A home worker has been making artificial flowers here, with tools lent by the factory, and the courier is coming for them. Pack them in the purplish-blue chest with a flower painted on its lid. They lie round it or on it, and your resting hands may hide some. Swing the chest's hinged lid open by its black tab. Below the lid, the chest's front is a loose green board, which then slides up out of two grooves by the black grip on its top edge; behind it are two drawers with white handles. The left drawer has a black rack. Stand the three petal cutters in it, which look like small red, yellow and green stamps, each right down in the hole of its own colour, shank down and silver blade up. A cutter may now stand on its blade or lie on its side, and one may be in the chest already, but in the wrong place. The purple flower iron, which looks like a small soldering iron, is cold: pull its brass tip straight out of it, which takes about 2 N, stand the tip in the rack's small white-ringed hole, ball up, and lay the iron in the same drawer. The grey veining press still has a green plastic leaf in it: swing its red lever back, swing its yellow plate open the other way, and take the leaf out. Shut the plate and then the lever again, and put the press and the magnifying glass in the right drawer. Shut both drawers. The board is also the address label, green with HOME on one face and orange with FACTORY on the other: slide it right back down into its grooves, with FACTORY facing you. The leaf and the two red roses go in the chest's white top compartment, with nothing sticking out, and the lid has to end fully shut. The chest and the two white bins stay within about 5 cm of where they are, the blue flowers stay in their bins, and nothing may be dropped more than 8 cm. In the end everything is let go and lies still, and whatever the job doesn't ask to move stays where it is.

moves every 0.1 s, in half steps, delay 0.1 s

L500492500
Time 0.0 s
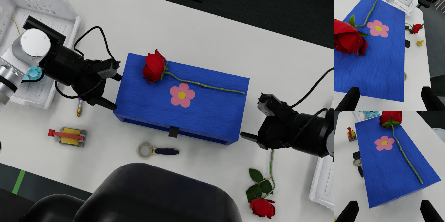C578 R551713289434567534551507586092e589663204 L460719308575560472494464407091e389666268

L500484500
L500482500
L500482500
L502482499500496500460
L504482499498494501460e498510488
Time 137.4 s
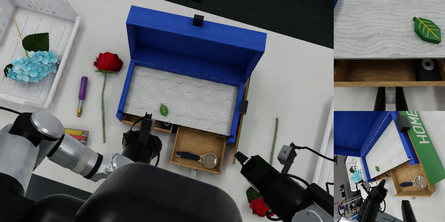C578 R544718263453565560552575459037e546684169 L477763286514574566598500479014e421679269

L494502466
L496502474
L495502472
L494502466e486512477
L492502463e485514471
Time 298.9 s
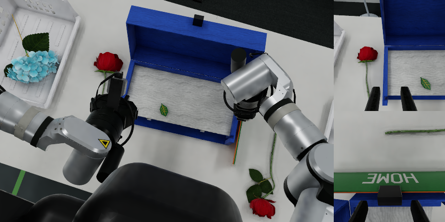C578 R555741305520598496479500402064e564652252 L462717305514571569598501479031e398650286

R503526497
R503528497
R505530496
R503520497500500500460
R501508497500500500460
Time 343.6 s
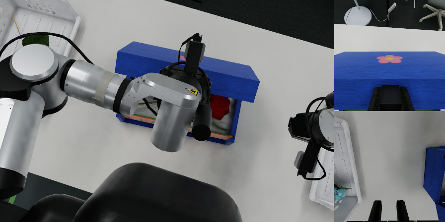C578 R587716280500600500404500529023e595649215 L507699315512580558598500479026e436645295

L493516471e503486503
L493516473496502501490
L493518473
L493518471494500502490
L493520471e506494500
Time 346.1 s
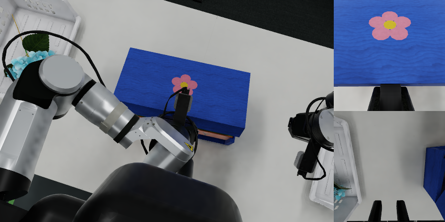C578 R587716280500600500404500529023e595649215 L501724288510588547598500479026e442649292

L498526488
L498530488496500501490
L498530488
L497528490496500501490
L498528492
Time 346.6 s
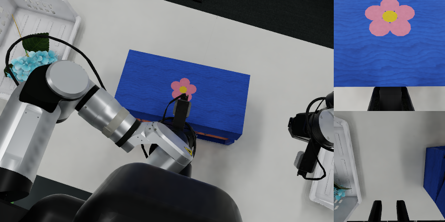C578 R587716280500600500404500529023e595649215 L500731285509589544598500479026e443652290

L498528492497500499490
L498530492497500499490
L498530492496500501490
L498530492
L498522494
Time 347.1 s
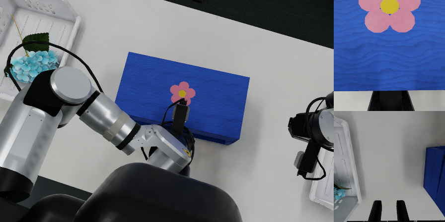C578 R587716280500600500404500529023e595649215 L500738283509590542598500478026e443655289

L499510498498498501525
L499504498498498501525
L502500499500500500517
hold
hold
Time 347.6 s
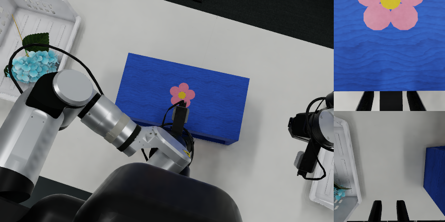C578 R587716280500600500404500529023e595649215 L500739282509591541598500479049e443656288

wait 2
L499486490
L495472477
L497462471
L499460475
L500458481
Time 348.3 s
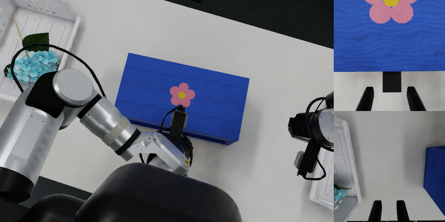C578 R587716280500600500404500529023e595649215 L498733277508591541598501478049e444655289

L501456483
L500426479
L497400471
L505432484e519456515
L508478498e514470510
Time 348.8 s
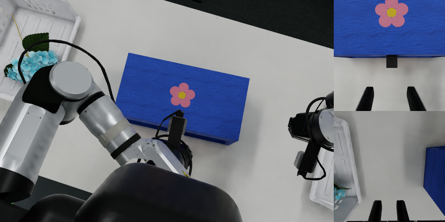C578 R587716280500600500404500529023e595649215 L497717271509591541598500479049e446650290

L501498504
hold
hold
hold
hold
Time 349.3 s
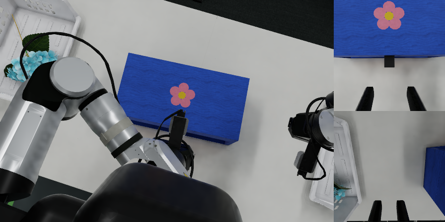C578 R587716280500600500404500529023e595649215 L498717271509591541598500479049e448648291

hold
hold
hold
hold
hold
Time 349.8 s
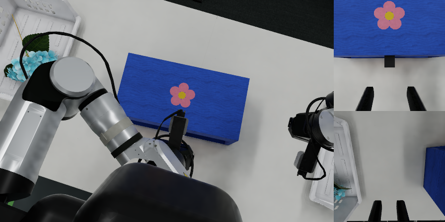C578 R587716280500600500404500529023e595649215 L498717272509591541598500479049e448648291

hold
hold
hold
hold
hold
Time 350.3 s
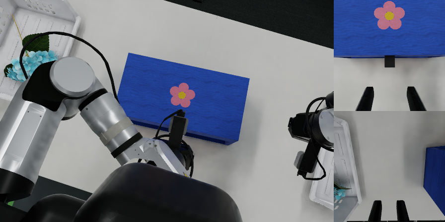C578 R587716280500600500404500529023e595649215 L498717272509591541598500479049e448648291

done
